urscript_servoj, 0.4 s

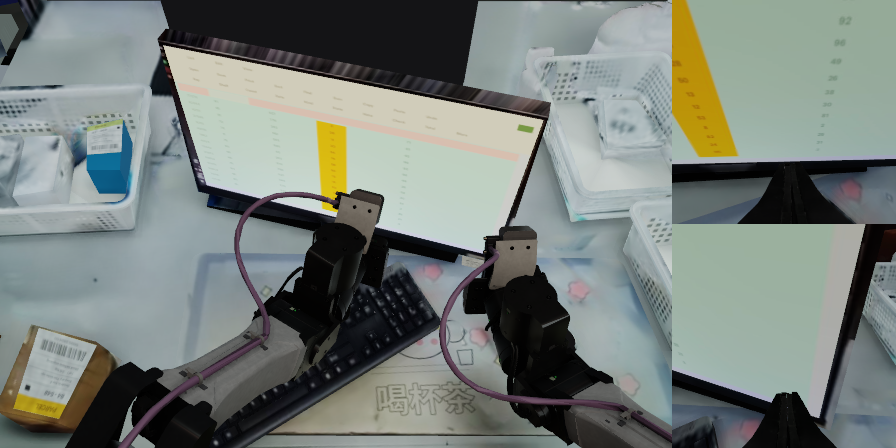R joints 25 57 19 24 25 4, 326 -158 199, 98 -2 -21, -1 -100 4, 0. L joints -34 79 40 21 -12 -5, 370 19 209, 88 -36 -31, -37 -93 2, 0. Camera -119 77 883, 59 -2 -81, -3 -100 0
servoj([0.4283, 0.9952, 0.3298, 0.4253, 0.4362, 0.0637]) # right
rq_move(255) # right
servoj([-0.6019, 1.3843, 0.6923, 0.3702, -0.2029, -0.0904]) # left
rq_move(255) # left

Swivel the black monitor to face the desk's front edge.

servoj([0.3901, 1.1332, 0.3172, 0.7224, 0.4247, 0.0314]) # right
servoj([-0.6989, 1.5609, 0.6410, 0.8195, -0.2695, -0.0296]) # left
